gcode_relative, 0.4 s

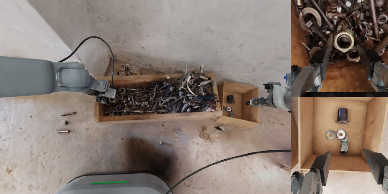R 351 -695 221, 15 -11 -98, -11 -99 9, 51. L 432 24 157, 2 -16 -99, -98 20 -5, 42. Camera 227 -158 868, 27 -1 -96, -5 -100 0

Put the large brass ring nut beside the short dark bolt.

T1 G91 G1 X0.0 Y0.0 Z0.0 A0.0 B0.0 C0.0 S51.5
T2 G91 G1 X0.8 Y-0.5 Z-9.7 A0.9 B-0.1 C-0.9 S42.4
